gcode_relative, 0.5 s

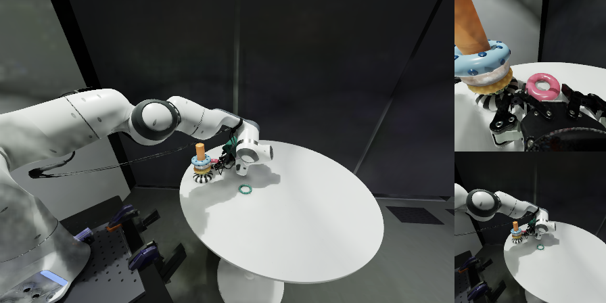R 655 108 22, -27 87 -42, 95 30 -1, 88. Camera 187 -487 513, 60 63 -49, 72 -70 -2

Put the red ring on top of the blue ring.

G91 G1 X-0.2 Y1.4 Z-6.4 A0.2 B-0.3 C0.1 S76.6
